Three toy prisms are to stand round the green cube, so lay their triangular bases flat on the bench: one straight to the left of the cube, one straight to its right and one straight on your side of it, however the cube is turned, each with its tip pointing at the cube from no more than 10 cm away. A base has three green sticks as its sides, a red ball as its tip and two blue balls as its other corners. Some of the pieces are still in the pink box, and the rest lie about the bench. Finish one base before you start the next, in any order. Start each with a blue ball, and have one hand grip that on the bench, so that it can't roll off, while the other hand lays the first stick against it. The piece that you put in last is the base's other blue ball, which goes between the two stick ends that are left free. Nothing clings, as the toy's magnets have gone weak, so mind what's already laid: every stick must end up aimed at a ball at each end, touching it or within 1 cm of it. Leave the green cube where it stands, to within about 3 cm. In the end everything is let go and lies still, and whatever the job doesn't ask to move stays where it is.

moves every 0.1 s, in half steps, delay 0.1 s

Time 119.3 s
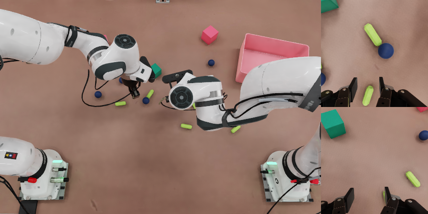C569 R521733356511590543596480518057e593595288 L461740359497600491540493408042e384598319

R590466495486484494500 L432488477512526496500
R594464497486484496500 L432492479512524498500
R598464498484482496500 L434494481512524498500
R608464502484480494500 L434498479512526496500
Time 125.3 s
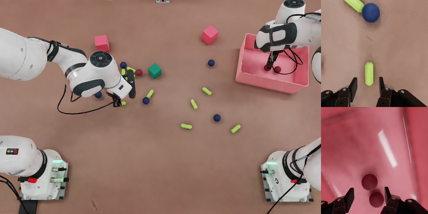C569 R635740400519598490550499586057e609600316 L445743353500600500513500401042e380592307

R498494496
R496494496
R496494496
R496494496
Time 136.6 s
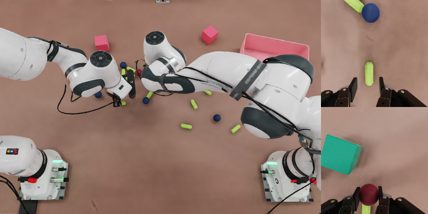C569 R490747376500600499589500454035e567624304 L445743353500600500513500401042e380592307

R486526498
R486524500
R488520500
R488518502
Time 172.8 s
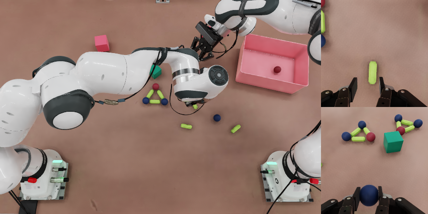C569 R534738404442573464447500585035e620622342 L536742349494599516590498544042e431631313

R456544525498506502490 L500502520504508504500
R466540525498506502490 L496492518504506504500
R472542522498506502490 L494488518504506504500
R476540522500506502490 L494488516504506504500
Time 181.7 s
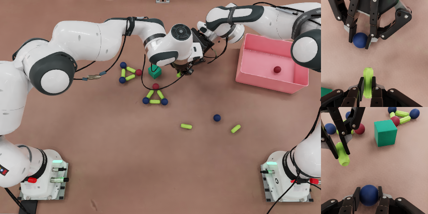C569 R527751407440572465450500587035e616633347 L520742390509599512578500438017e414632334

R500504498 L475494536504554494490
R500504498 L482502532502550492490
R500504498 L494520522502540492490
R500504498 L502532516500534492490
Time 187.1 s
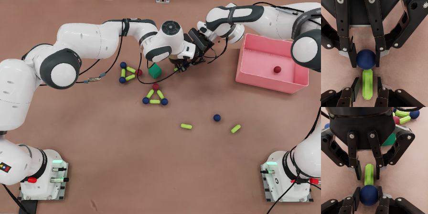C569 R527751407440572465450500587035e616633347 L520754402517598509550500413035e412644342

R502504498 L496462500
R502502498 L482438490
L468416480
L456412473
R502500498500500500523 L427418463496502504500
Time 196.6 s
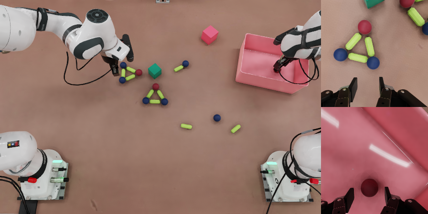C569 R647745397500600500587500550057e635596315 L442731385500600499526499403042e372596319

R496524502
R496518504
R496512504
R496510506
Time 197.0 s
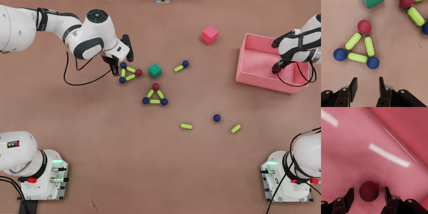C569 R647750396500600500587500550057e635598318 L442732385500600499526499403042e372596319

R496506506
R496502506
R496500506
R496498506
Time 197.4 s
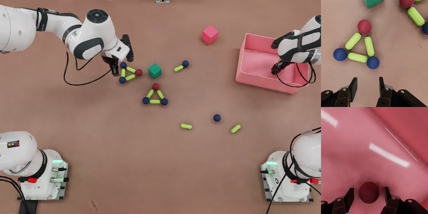C569 R647751396500600500587500550057e636598319 L442732385500600499526499403042e372596319

R496500506
R496500504
R496502502500498500460
R496502500500498500460
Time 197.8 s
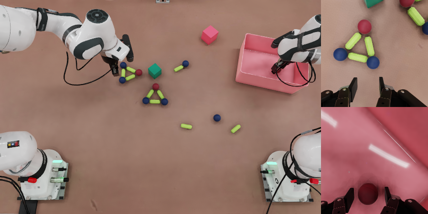C569 R647750397500600500587500550057e636599319 L442732385499600499526499403042e372596319

R496500498500500500460
R498500498500500500460
R500500498500500500464
R500498498500500500464
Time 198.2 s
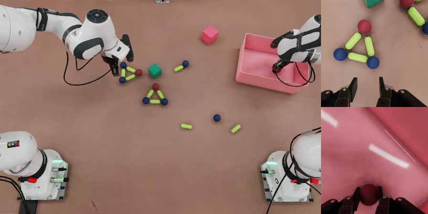C569 R647751397500600500586500550035e635599319 L442732385499600499526499403042e372596319

R500498498500500500464
R500498498
R500498498
R500498498
R500498498
R500482498
R500464498
R498426498
R496390496
R486354494500504500490
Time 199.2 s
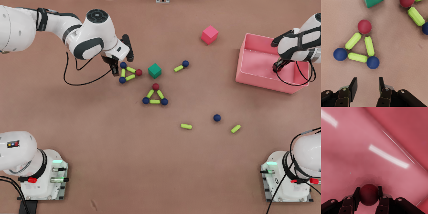C569 R647748398500600500586500550035e635597317 L442732385499600499526499403042e372596319

R478332490500508500490
R456332487500516500490
R436340485500522498490
R420382483500528498490
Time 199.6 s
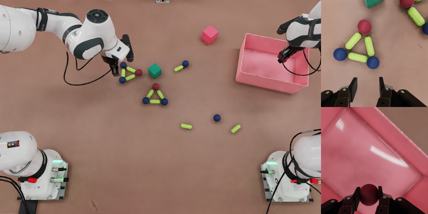C569 R642726399499600500589501547035e633591304 L442732385499600499526499403042e372596319

R412420485500530498490
R412452485498530498490
R440476487498522498490
R440490489498524498490
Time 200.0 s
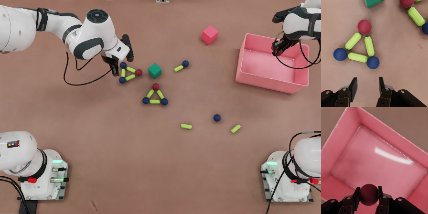C569 R628714398499600501594501534035e629587294 L442732385499600499526499403042e372596319

R436496489498526498490
R422498489498530498490
R436498491498524498490
R434502493500524498490
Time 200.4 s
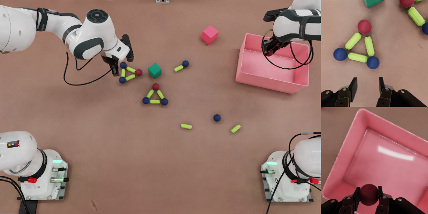C569 R617714397499600500598501521035e628587294 L442732385499600499526499403042e372596319

R432504495500528498490
R420508497500530498490
R436508501500524498490
R432510505500524498490
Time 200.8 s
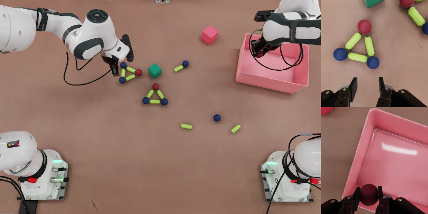C569 R606714396499600500600501508035e626587294 L442732385499600499526499403042e372596319

R430510509500526498490
R418512513500530498490
R434510513502524498490
R430512515502524498490
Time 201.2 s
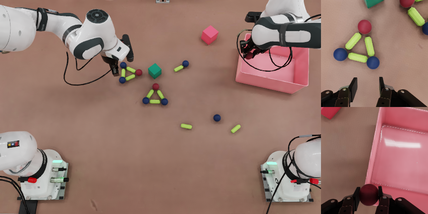C569 R595715395499600499600501495035e624588296 L442732385500600499526499403042e372596319

R428512515502526498490
R416512513502530498490
R432510513502524498490
R428510513500524498490
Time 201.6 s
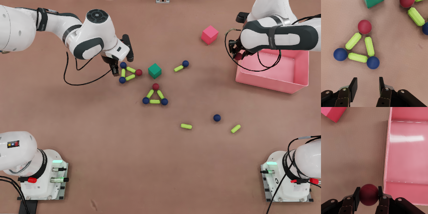C569 R583717394499600500598501482035e621589298 L442732385500600499526499403042e372596319

R426510515500526498490
R416512515500530498490
R432510515500522498490
R428512513500524498490
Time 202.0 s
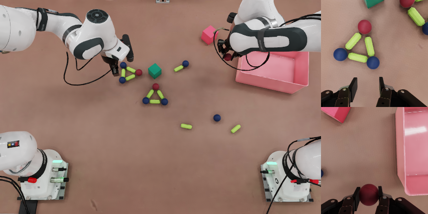C569 R571718394499600500595501469035e618591302 L442732385500600499526499403042e372596319

R426510513500526498490
R416510511500530498490
R432508511500524498490
R428510511500524498490
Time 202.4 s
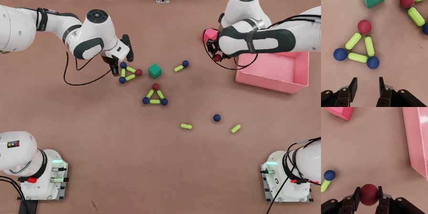C569 R560719395499600500590501457035e615593306 L442732385500600499526499403042e372596319

R426510511500526498490
R416512511500530498490
R432510509498524496490
R428510509498524496490
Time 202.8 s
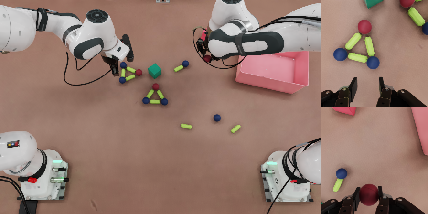C569 R548720395498600501584502445035e611595309 L442732385500600499526499403042e372596319

R424510511498526496490
R414510513500530498490
R434510513500524496490
R432512513500524496490
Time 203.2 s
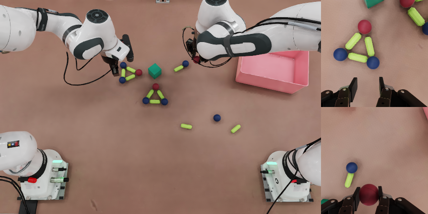C569 R536722394498600501576502435035e606599313 L442732385500600499526499403042e372596319

R430514515498526496490
R418516515500530496490
R436514515500524496490
R434526515500524496490
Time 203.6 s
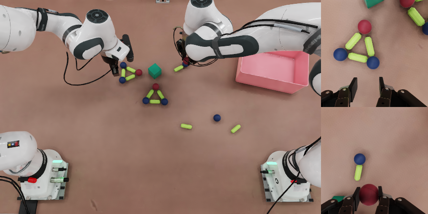C569 R525723394498600500567502426035e601603316 L442732385500600499526499403042e372596319

R436538517500524496490
R430546519500528496490
R446538519500520496490
R454552519500518496490
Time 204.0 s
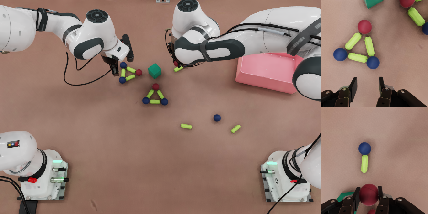C569 R514728393498600500558501418035e595608319 L442732385500600499526499403042e372596319

R462564519500516494490
R474558520502514494490
R480562520502510496490
R486560520504508498490
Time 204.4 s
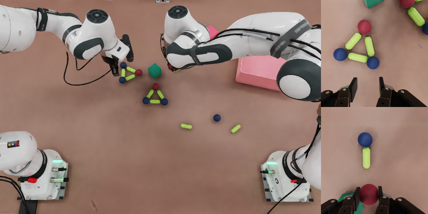C569 R509736393499600499552500414035e589615322 L442732385500600499526499403042e372596319

R492546520504506498490
R496542520
R498536518
R498526518
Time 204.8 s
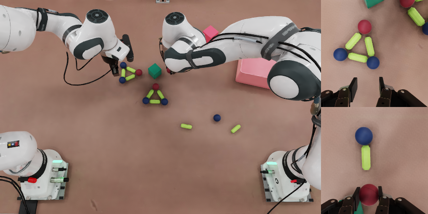C569 R507744394499600499550499413035e587619325 L442732385500600499526499403042e372596319

R502526518
R504522518
R504518518
R506518518
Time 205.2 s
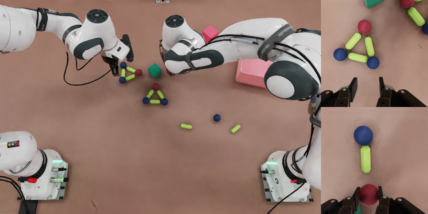C569 R508748394499600499549499413035e586621326 L442732385500600499526499403042e372596319

R506518518
R506516518
R506516518
R506514518
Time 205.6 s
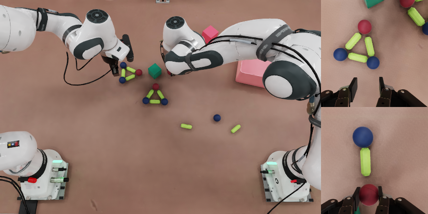C569 R509750395500600499549499413035e585622326 L442732385500600499526499403042e372596319

R504512516
R504508516
R502506516
R502504516
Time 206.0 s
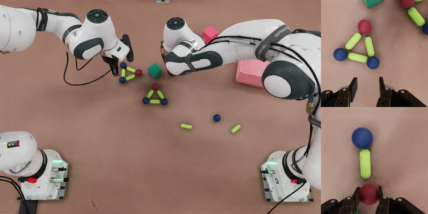C569 R509751395500600499549499413035e585623327 L442732385500600499526499403042e372596319

R502502514
R502502514
R502502512
R500502508
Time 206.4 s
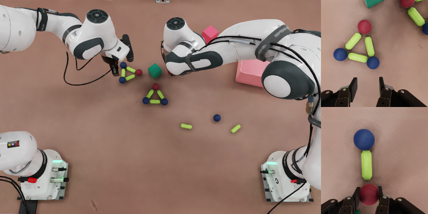C569 R509751396500600500549500413035e585623327 L442732385500600499526499403042e372596319

R500502504
hold
hold
hold
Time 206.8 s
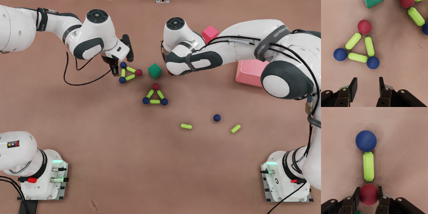C569 R509752397500600501549500413035e585624327 L442732385500600499526499403042e372596319

hold
R500502500
R500504500
R500508500
R500510500
R500508500
R500506500
hold
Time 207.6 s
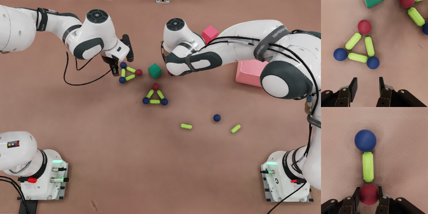C569 R509753397500600500549500413035e585624327 L442732385500600499526499403042e372596319

hold
R500502500500500500523
R500502500500500500523
R500502500500500500523
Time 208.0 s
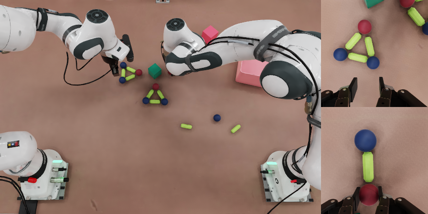C569 R509753397500600500549500413037e585624327 L442732385500600499526499403042e372596319

R500502500500500500517
hold
hold
hold
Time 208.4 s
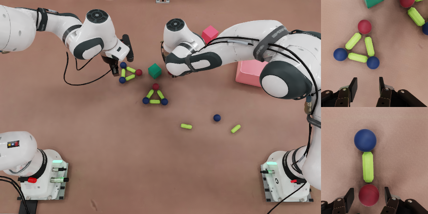C569 R509753397500600500549500413057e585624328 L442732385500600499526499403042e372596319

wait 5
L514500490500502498500
L528502480
L551504463500508496500
L569504447500510494500
L567504449500510494500
R500488500 L569504445498510494500
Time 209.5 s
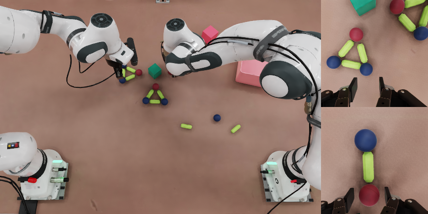C569 R509753397500600500549500413057e585624328 L448732381501600500522500402042e374596318

R500476500 L571506447498510494500
R500466500 L577508443498510494500
R502468496 L561508457496506496500
R516456482 L565510455496508494500
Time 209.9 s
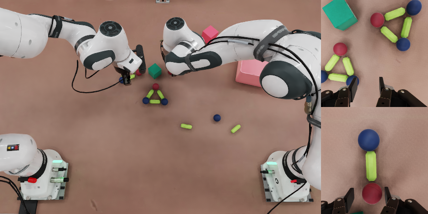C569 R508752398499600501549502413057e585624327 L458732373503600500516500401042e377596318

R530446468496498498500 L569512453496508494500
R539434457494498496500 L581514447496510492500
R539444455494498496500 L567514457494508492500
R553450441494496496500 L573514455494508492500
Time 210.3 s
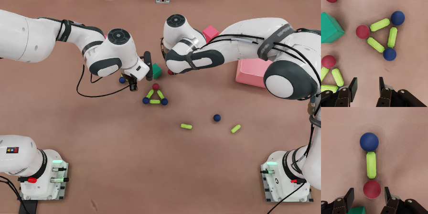C569 R509746398500600502549502413057e586621326 L466732366504600501511500401042e380596317

R567462425492496498500 L577514455494508492500
R581468413490496496500 L589514451494510492500
R567472427492496498500 L575512461494508492500
R567474425492496500477 L579512459494508492500
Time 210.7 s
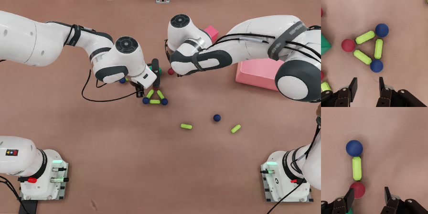C569 R516742391503600500550499413057e590614321 L475733358507600501506500400042e383597318

R569478419492494502477 L581512459494508492500
R575482411490494502478 L591514453494510492500
R561484425492494504493 L575514463494506494500
R565482423492494504500 L577516461494506494500
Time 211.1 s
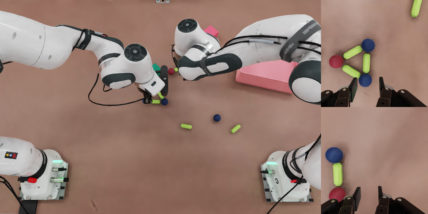C569 R525741383506600499551496414034e594607317 L484733351509600500501500400042e387599319

R567482419492494504500 L581516461494508492500
R575482409490494504500 L589516455494510492500
R559482425490496504500 L573516465494506494500
R563482423492496504500 L577516463494506494500
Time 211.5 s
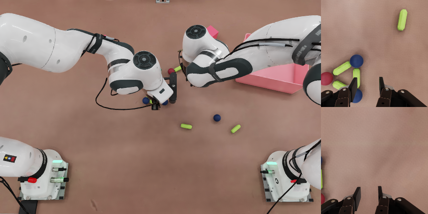C569 R533741374507600497552493415034e598602312 L493734344512599500496500400042e391602320

R565482421492494504500 L579518461494508494500
R573482413490494504500 L589518455494510492500
R559482427492494504500 L573516465494506494500
R563480427492496504500 L577520461494506494500
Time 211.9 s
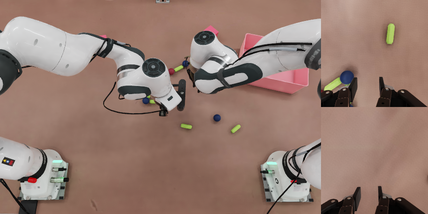C569 R541741366509599494553490416034e602598307 L503734337514599499490500400042e396604321

R565480423494496504500 L581520461496508494500
R573482415492494504500 L589522453496508494500
R559484429494496504500 L575520463494506494500
R563482429494496504500 L571524465494506496500
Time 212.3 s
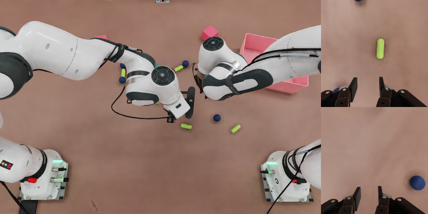C569 R549740357510599492554488417034e606594302 L512735330516599498485501401042e401607322

R565482427494496504500 L568528471496506496500
R573482419494494504500 L570532469496506496500
R559484433494496504500 L558530477496502496500
R563482431496496504500 L548534483494500496500
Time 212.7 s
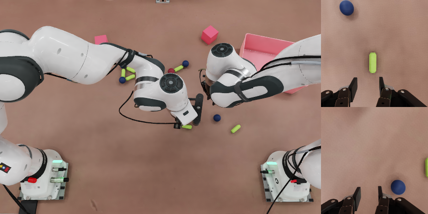C569 R557740348511599489555485418034e610591296 L519737325518598498481502402042e406611322

R567482429496496504500 L538538491494500498500
R575484421494494504500 L532540496
R561484435496496504500 L528534498
R563484435496496504500 L526528500
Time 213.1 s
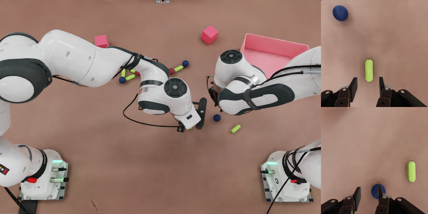C569 R565740340513598487556482419034e614588290 L523740323518598497479501402042e410614322

R565486431496496504500 L522520500
R571488425496496504500 L520516502
R559488437496496504500 L518514502
R555490441498496504500 L516514502
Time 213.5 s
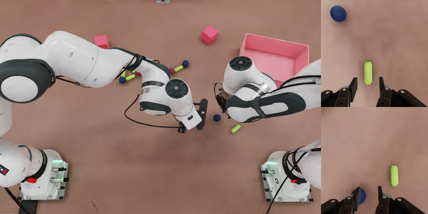C569 R573740332514598485557480420034e618586283 L524741322518598497479501402042e411615323

R547492447498496506500 L514514502
R545496449498496506500 L510512500
R539496455498496506500 L506506500
R533496461498496506500
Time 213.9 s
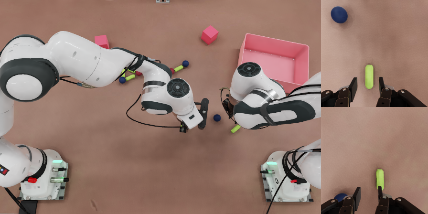C569 R579740325515598484558478421034e621585278 L525743323519598495480499402042e412617324

R524494470500498506500 L500496498
R518498474500498506500 L498492498
R514502478500498506500 L496492498
R512506478500498506500 L494494500
